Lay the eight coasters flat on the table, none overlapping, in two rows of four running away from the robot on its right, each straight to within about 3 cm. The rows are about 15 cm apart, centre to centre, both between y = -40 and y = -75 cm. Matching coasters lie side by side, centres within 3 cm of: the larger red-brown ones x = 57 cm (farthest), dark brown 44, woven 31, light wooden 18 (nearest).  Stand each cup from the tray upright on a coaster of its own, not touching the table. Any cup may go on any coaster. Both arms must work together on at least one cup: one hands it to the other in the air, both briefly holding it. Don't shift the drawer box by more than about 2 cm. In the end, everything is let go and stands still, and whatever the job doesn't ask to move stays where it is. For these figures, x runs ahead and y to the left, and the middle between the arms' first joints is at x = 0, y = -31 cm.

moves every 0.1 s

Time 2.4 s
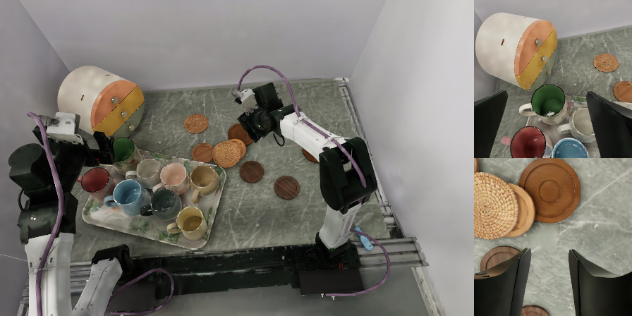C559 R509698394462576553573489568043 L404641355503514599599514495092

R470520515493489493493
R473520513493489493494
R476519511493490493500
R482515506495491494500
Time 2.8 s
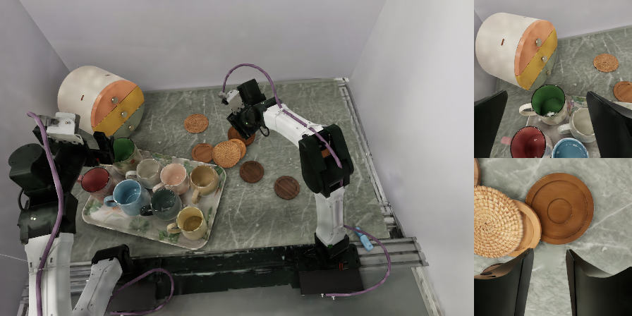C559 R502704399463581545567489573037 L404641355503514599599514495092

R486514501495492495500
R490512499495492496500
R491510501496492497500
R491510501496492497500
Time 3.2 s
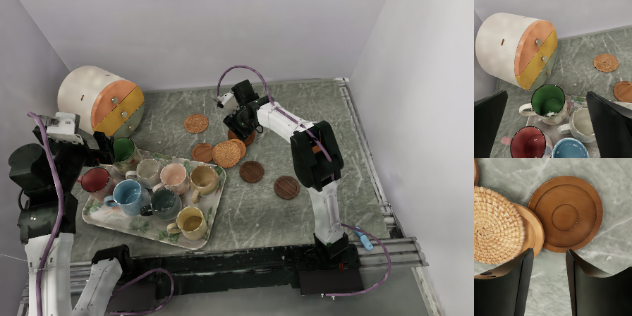C559 R499710400465585539562490578037 L404641355503514599599514495092

R491509499496493498500
R490507499497493498500
R490506499497493499500
R490506499497493499500
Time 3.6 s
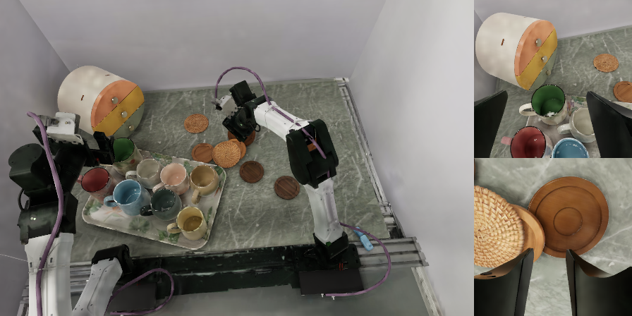C559 R499713401466587535560491580037 L404641355503514599599514495092

R490505499497494499500
R491503498498495499500
R492500498499496500500
R493498497499496500500
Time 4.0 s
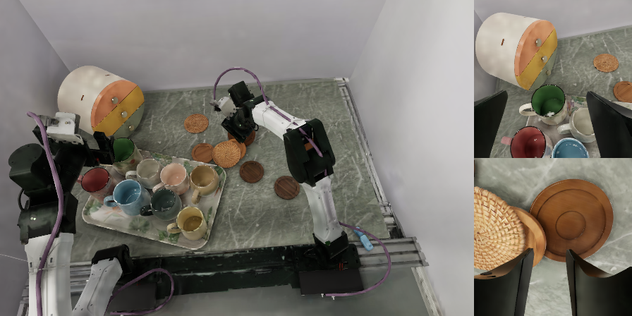C559 R498715401466588533558492581037 L404641355503514599599514495092

R493497498500496500500
R493497499500496500500
R493497499500496501500
R494497499500497501500
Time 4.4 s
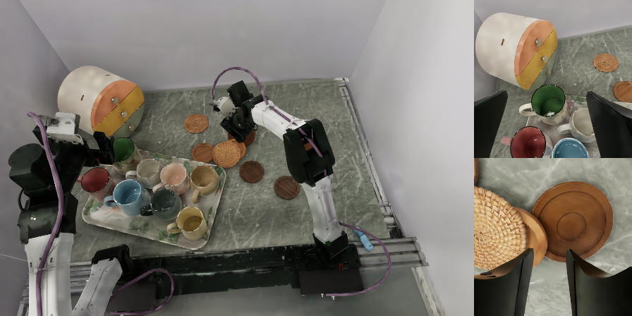C559 R497714401466588533557491582037 L404641355503514599599514495092

R496499499
R498501499
hold
hold
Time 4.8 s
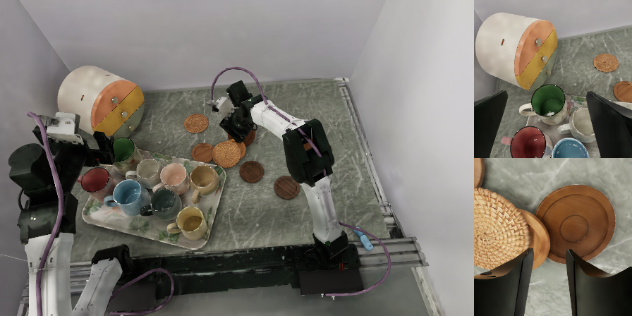C559 R496714400465588532555492583037 L404641355503514599599514495092

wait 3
R501506497
R501513495499500501500
R502520493498500500500
R502524493497500499500
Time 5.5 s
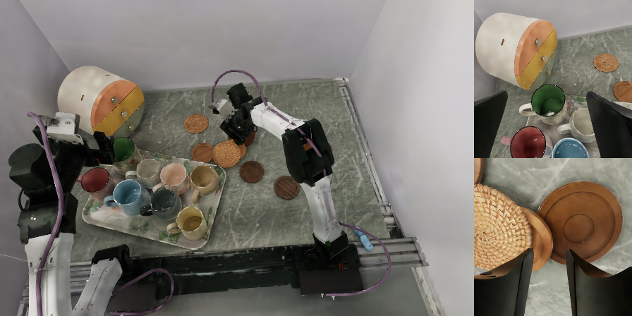C559 R497717399465589530555493583037 L404641355503514599599514495092

R501525495497501499500
R501526496497501499500
R502527495497501499500
R504528492496501498500
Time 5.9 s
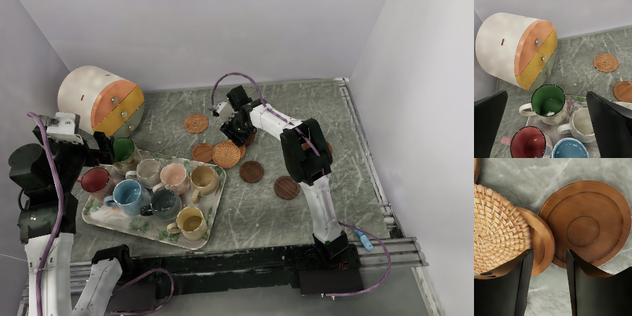C559 R496719399465589529555494583037 L404641355503514599599514495092

R504528492496501498500
R505527491496501498500
R505527491496501497482
R505526491496501497482
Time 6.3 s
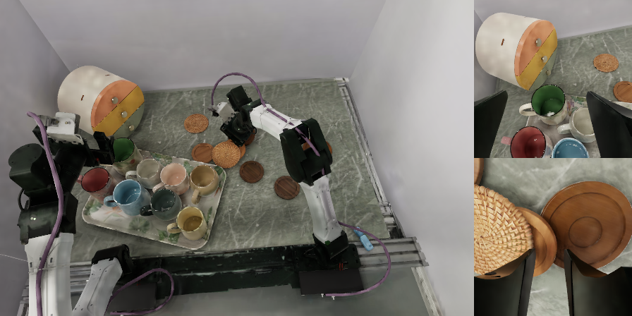C559 R495719399463589529554495584027 L404641355503514599599514495092

R507526491496501497486
R510526492496502496500
R510526492496502496500
R510526492496502496500
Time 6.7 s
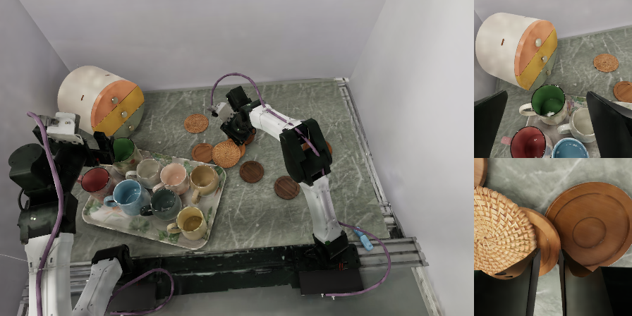C559 R495719398463588529554495584020 L404641355503514599599514495092

R511523492496502496480
R512522491496502496480
R512522491496502496481
R512522490496502496483
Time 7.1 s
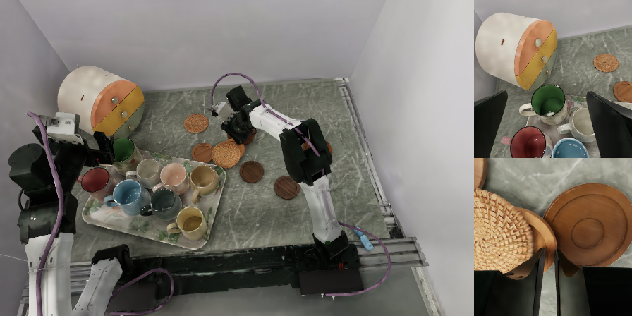C559 R495719399463588530554495584011 L404641355503514599599514495092

R512523489495502495490
R512523489495502495490
R512523489495502495490
R513521488495502495490
R513520488495502495490
R512510490501502492490
R512501493507502490490
R511492495513502487490
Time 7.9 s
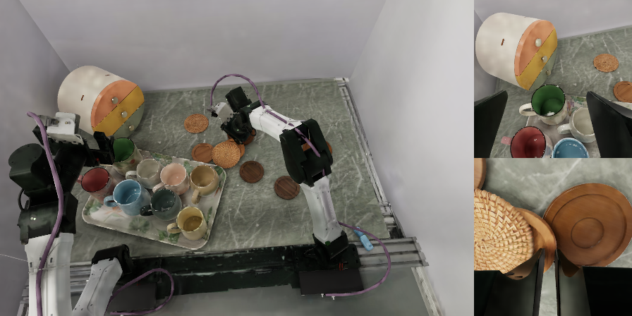C559 R495719399464587533554491584011 L404641355503514599599514495092

R511483498517502486490
R515475505517502486490
R519468513516501488490
R529464524513502492490
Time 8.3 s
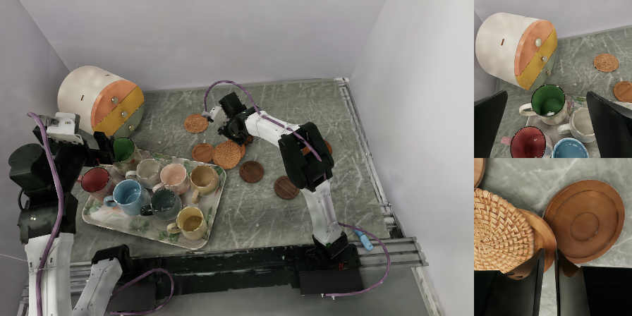C559 R495717398472587541551477583011 L404641355503514599599514495092

R536459532511503495490
R540451538509503497490
R543444543509504499490
R541444539507502499490
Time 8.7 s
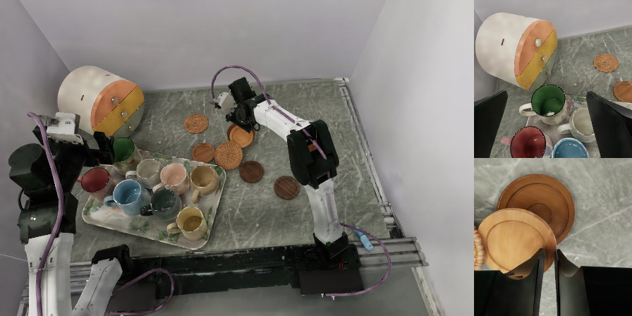C559 R503708407475585547552471581011 L404641355503514599599514495092

R538452531503501499490
R526471516
R516491506497500498490
R510509497495500497490
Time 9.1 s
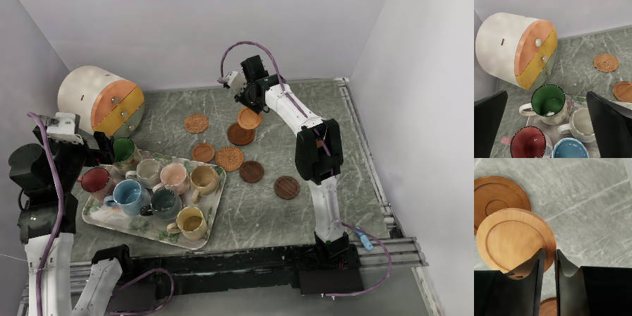C559 R511694417475582552553467578011 L404641355503514599599514495092

R506514496496500497490
R500500500500500500490
R500500500500500500490
hold
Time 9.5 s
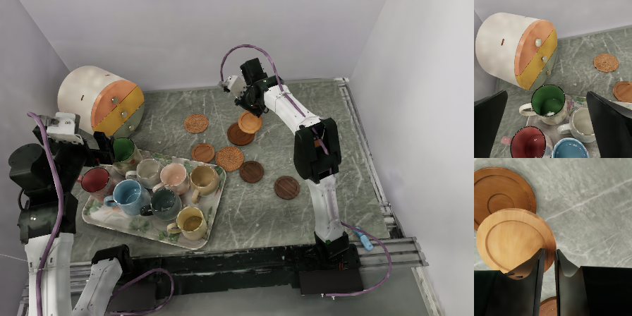C559 R511698416476584549552469579011 L404641355503514599599514495092

R500498500
R501498501
R501497501
R501497501
R501497501
R501497501
R500498501
R501497501
R501498501
R500498501
R500498501
R501498501
R500498501
R501498501
R501498501
R500498501
R500498501
R500498501
R500498501
R500498501
R500498501
hold
hold
R500498501
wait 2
R509500488498504503491
R518502476496509505491
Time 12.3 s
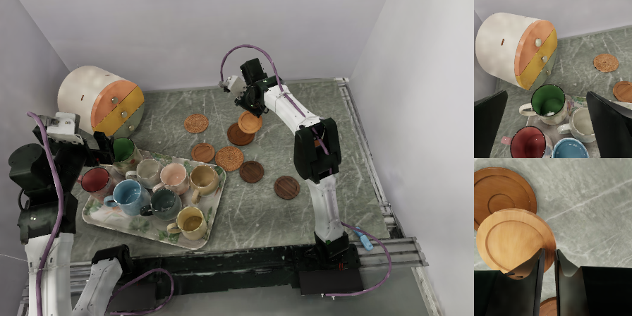C559 R512698415476584548552469579010 L404641355503514599599514495092

R520502473496509505491
R524498468497510506491
R525493471499510507491
R524497471499508507491
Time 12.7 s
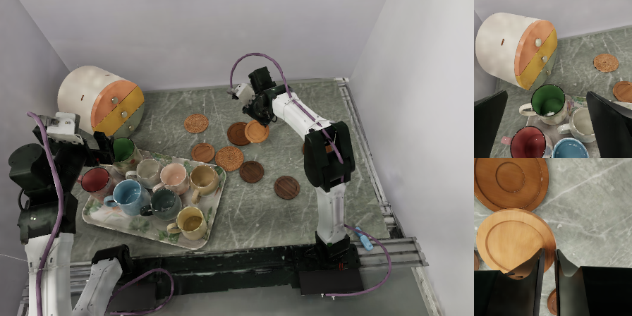C559 R518700406478586546558473577010 L404641355503514599599514495092

R525498468498508506491
R525501467498507506491
R526504463497507506491
R528504461497507506491
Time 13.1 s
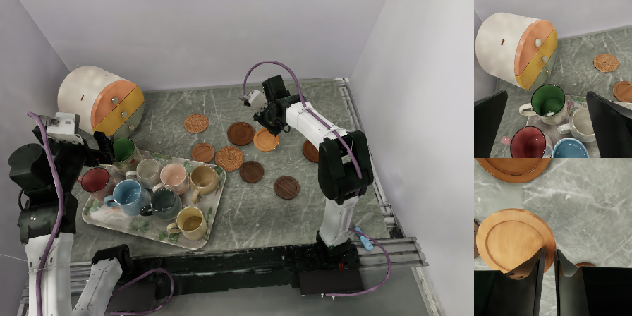C559 R527700395478586546564477573010 L404641355503514599599514495092

R528503462498507506491
R527504462498507506491
R527506461497507506491
R526507461497506506491
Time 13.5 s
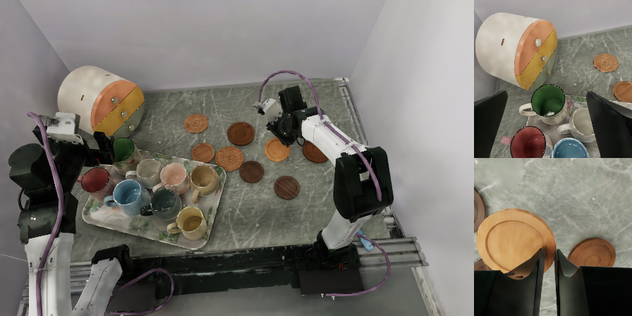C559 R537700384478586547569480569010 L404641355503514599599514495092

R526508460496506506491
R526509458496506506491
R526509458495506506491
R525511457495505506491
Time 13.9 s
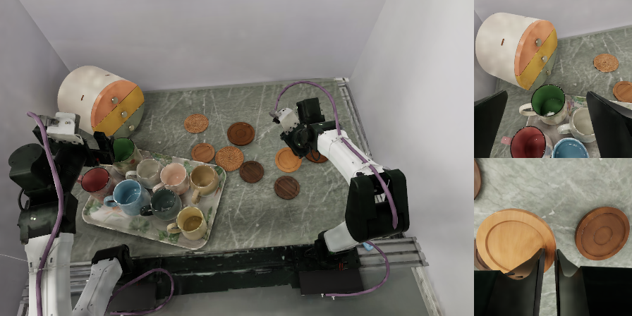C559 R546700373478585547575484564010 L404641355503514599599514495092

R525511457494505506491
R525514454493504505491
R524514452492503505491
R524517450492502505491
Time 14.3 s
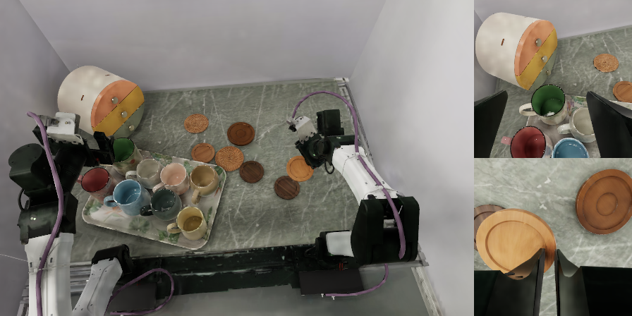C559 R556701364479584549580486558010 L404641355503514599599514495092

R523519448491502506491
R520519450491502506491
R518524451490502507491
R515528452490501507491
